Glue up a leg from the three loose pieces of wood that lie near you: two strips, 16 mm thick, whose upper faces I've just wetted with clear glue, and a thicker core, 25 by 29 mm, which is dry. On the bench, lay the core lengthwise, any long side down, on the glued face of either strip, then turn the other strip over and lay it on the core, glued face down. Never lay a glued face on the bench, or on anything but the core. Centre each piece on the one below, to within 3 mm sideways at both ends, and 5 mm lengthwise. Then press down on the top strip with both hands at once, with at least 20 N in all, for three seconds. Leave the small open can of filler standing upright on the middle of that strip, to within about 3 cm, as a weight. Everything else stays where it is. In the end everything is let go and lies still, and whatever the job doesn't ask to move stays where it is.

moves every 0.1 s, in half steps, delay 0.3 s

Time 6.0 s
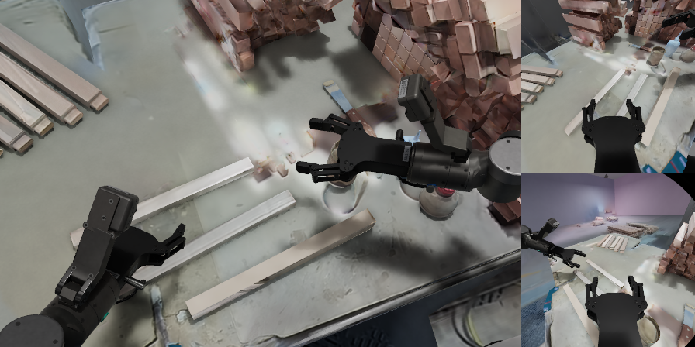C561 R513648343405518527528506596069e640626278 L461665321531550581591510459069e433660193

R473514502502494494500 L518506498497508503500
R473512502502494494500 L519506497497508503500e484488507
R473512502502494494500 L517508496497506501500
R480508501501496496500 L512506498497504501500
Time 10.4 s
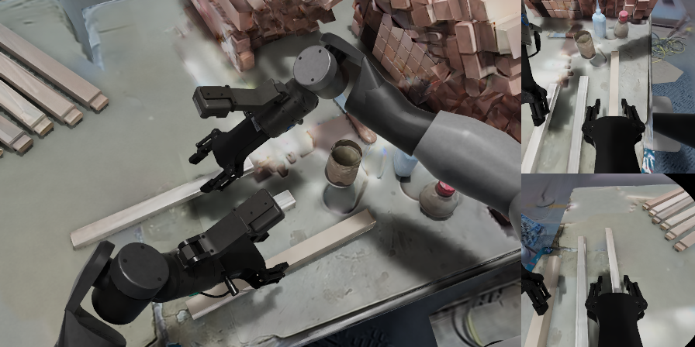C561 R472679346427562471462499592051e584637318 L504679313562568538551502414050e424650219

R497504503501496498500 L507502498499504502500
R496504500 L507504498
R497504503501496498500 L506502500
R497504501 L507504498498502499500
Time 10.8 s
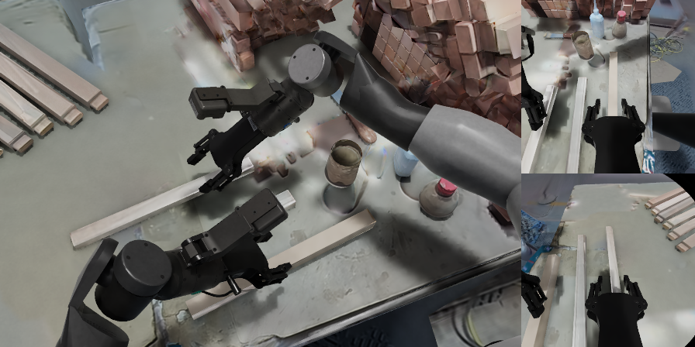C561 R471680346429563469460499591051e582635320 L506679313563568537549501413050e425650220

R496502500501498498500 L507504498
R497504501499496497500e492482510 L507504498498504499500
R497504501e489478511 L507502498e494490509
R498504506501498496500 L507502498
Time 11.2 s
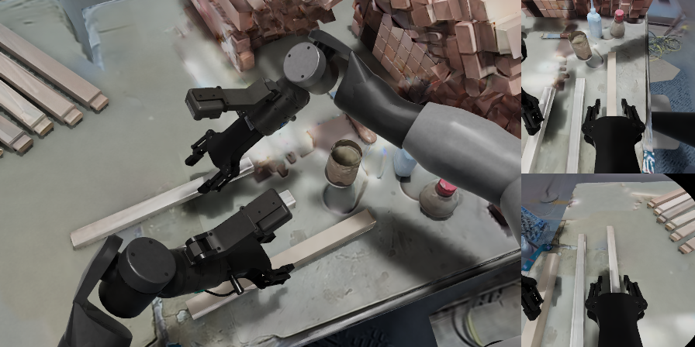C561 R470681346430564468458499591051e580634320 L507680312564569535548501412050e425650221

R497504503501498498500 L504504500499502502500
L503504499
hold
hold
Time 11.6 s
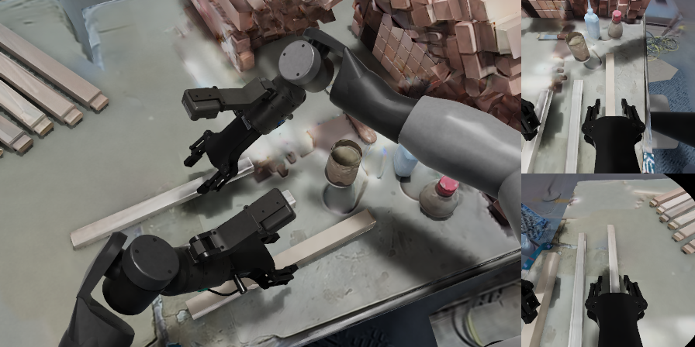C561 R469681346432564466456501590051e578632322 L508680312565569534546500411050e424649223

hold
R497508501 L504508501
R496516500500498500500 L507516503
R497518501 L507518503
R497518501 L506518500
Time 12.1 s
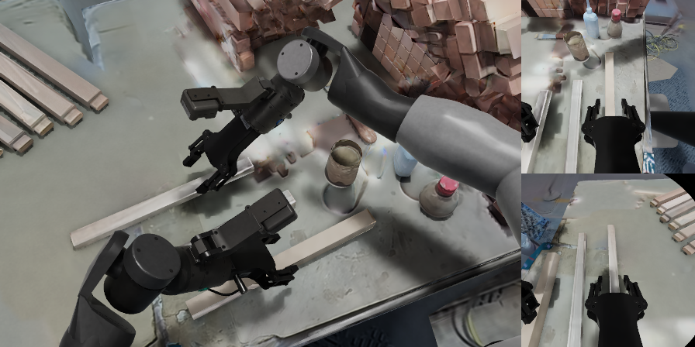C561 R469682347432564466455500589051e577631322 L508680312564569533546500411050e424649223

R498518499 L506516502
R497518497 L506516500
R498518499e494492504 L506514502
R497516501e494490504 L506514500
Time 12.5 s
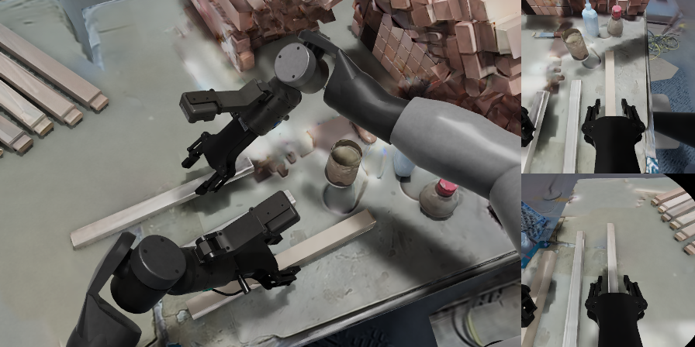C561 R468684347432564465455500589051e575632321 L510683313564569533546500411050e425650223

R500514504 L504512501
R499510504 L504512500
R496508500 L504510501
R498508499 L504508500
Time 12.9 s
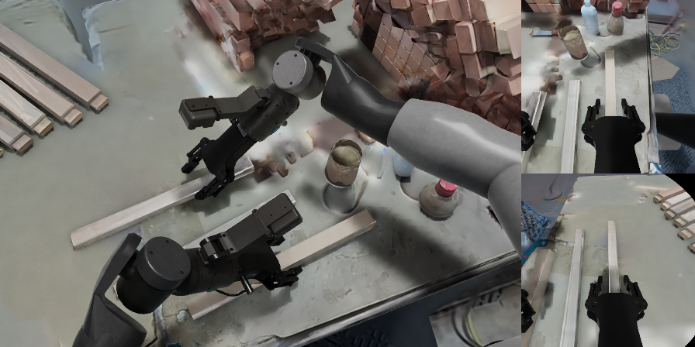C561 R468688346432564465454501589051e574631322 L510686313564569533546500411050e426651224

R498510499 L502508501
R500508500500498500500 L502506501
R500508500 L502506501
R500508500 L503508499
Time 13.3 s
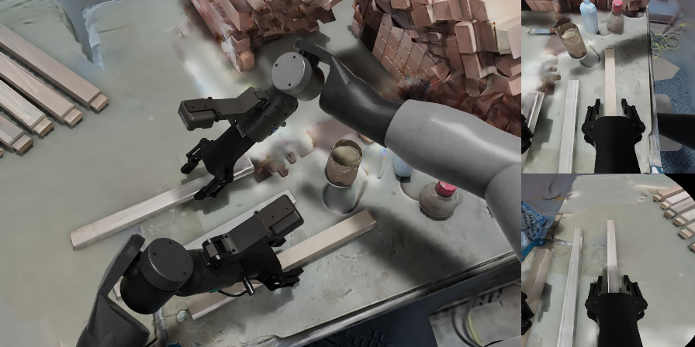C561 R467689347432564465454500589051e573632322 L511687314564569533546500411050e427651224

R498508499e500492504 L503508499
R499508497e500490504 L503508499
R501508503 L502508501
R501506503 L502508501
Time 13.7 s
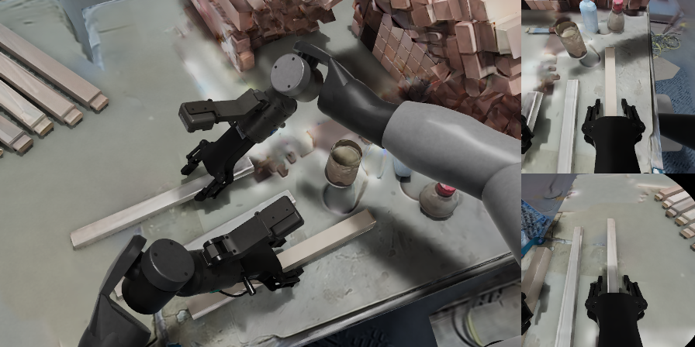C561 R467690346432564464454501589051e572632321 L511689314564569533546500411050e427651224

R499506502 L502508501
R498506499 L503508499
R498508499 L503508499
R498508499 L503506499
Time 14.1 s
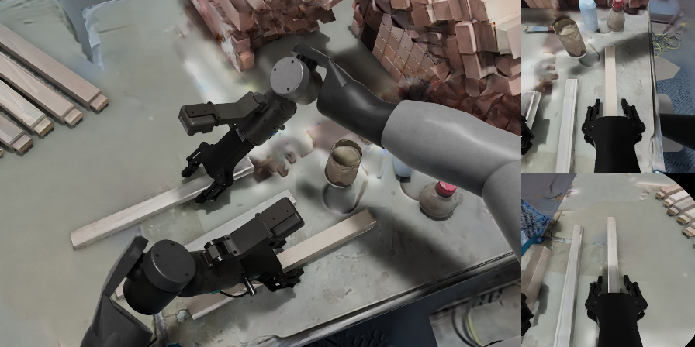C561 R467691346433565464454501589051e572631322 L511690314564569533546500411050e427652223

R500506500500502500460 L502504501500500500460
R500504500500502500460 L502502501500502500460
R501502498501500498460 L500500500500500500461
R500502500500500500477 L500500500500500500476
